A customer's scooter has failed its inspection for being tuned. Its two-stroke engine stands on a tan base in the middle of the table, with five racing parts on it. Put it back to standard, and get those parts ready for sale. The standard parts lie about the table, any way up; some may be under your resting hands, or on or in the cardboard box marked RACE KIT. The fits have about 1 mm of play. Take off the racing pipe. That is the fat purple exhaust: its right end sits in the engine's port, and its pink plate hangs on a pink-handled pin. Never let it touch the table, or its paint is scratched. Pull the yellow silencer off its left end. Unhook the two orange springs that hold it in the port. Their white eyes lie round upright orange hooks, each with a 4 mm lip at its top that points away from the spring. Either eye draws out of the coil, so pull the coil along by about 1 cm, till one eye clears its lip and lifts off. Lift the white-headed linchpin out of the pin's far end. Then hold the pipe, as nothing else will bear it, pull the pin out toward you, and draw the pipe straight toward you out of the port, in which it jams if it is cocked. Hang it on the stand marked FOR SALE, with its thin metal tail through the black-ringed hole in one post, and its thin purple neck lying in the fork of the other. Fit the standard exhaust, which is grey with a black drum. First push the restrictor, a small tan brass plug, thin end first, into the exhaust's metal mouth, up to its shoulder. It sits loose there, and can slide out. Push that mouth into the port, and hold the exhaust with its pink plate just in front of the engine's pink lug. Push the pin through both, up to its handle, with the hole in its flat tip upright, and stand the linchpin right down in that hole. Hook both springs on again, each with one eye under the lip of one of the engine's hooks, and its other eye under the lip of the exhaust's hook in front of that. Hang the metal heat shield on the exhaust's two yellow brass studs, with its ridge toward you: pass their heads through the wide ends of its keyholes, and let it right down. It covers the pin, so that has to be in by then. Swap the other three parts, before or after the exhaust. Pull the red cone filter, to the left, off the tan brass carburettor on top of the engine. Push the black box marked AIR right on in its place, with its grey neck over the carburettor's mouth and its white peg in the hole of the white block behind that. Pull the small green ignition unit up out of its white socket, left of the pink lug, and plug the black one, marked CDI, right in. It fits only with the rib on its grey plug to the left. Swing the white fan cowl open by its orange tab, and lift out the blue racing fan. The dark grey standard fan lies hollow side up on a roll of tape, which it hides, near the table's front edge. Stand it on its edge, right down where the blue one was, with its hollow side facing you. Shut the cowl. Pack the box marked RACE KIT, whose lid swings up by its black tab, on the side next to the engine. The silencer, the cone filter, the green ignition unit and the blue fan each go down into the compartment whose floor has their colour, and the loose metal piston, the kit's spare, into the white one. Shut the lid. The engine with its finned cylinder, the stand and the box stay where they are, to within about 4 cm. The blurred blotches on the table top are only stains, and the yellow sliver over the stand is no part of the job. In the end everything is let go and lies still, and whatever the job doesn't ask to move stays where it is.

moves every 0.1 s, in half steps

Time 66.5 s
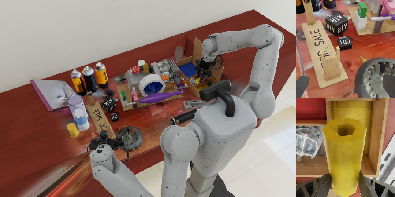C549 R573772518484598493544501410030e623660472 L447748408494557582600497509083e508751318

R510510497
hold
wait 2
R498514498
R500526498
R500532496496500500490
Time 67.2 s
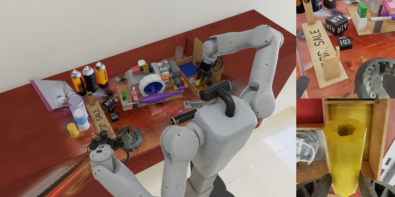C549 R573775518483598493544501410030e623662473 L447748408494557582600497509083e508751318

R500528496
R500528498
R498528498
R500532498
R500532500
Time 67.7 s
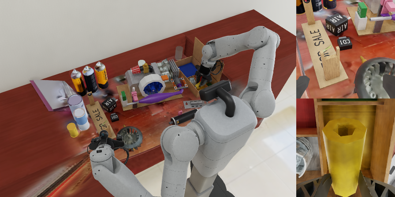C549 R573783517483598492544500410030e621665476 L447748408494557582600497509083e508751318

R500526500
R498526500
R498528500
R500522498
R500512498
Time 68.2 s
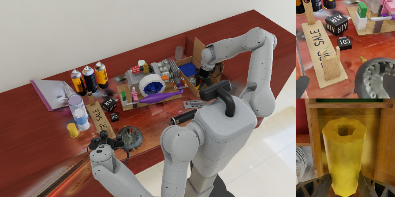C549 R573788517483598491543499410030e620668478 L447748408494557582600497509083e508751318

R498506500
R498504500500500502514
R498502500500500502508
R500502500500500500506
hold
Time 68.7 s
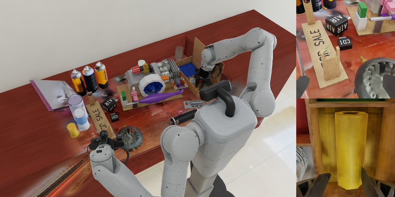C549 R573789517483598491543500410038e620668479 L447748408494557582600497509083e508751318

hold
hold
hold
R500468498
R500436500
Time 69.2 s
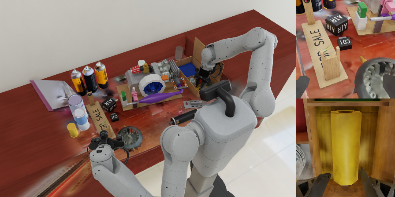C549 R573785517483598491544499410038e621667477 L447748408494557582600497509083e508751318

R498416506
R502418504
R502450502
R500482502
hold
